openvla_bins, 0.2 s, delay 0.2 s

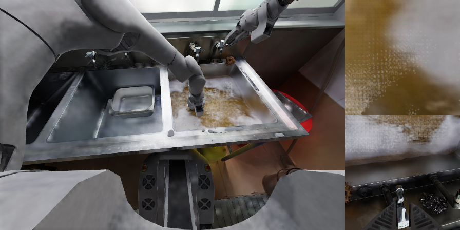R 301 -395 583, -30 -1 96, -95 -5 -30, 18. L 168 -9 742, 21 44 87, -97 20 13, 24. Base. Head 0 57. Camera 449, 0 -55 -84

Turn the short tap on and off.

127 128 129 128 128 128 41 130 129 131 129 128 128 0 128 128 128 128 128
